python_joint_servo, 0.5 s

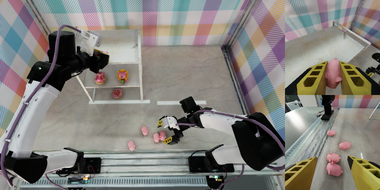R joints 25 80 26 -18 -60 -69, 133 -84 66, -23 85 -48, 97 25 -3, 72. L joints -17 75 87 -43 16 7, 354 153 366, 71 -50 -49, -56 -83 4, 23. Camera -107 1 854, 50 1 -87, -1 -100 -1
right.servo_j([0.442, 1.404, 0.448, -0.308, -1.049, -1.197])
right.gripper.move(0.072)
left.servo_j([-0.295, 1.301, 1.517, -0.745, 0.275, 0.127])
left.gripper.move(0.023)

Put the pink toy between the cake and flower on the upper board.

right.servo_j([0.449, 1.408, 0.450, -0.288, -1.045, -1.189])
left.servo_j([-0.071, 1.823, 1.975, -0.725, 0.988, 0.487])
left.gripper.move(0.020)
